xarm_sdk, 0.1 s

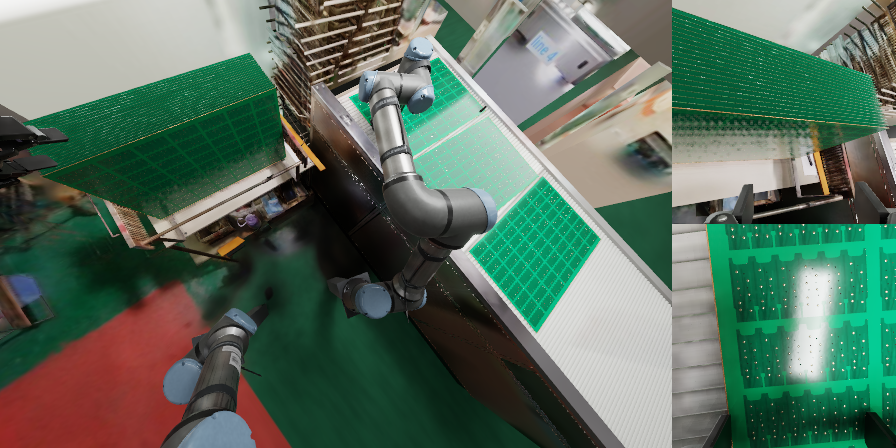R 679 -610 1, 1 -4 -100, 22 -98 4, 88. L 516 241 319, 61 -42 -67, 9 -80 59, 71. Camera 182 -100 674, 18 -23 -96, -32 -93 16
right.set_servo_cartesian([679.0, -610.4, 0.6, 177.7, -0.2, 12.6])
right.set_gripper_position(850)
left.set_servo_cartesian([516.1, 240.7, 319.3, 138.4, -26.8, 28.4])
left.set_gripper_position(684)

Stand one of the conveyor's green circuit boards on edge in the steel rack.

right.set_servo_cartesian([679.8, -617.0, 1.6, 177.7, -0.2, 12.5])
left.set_servo_cartesian([516.1, 240.9, 319.4, 138.4, -26.9, 28.4])
left.set_gripper_position(681)
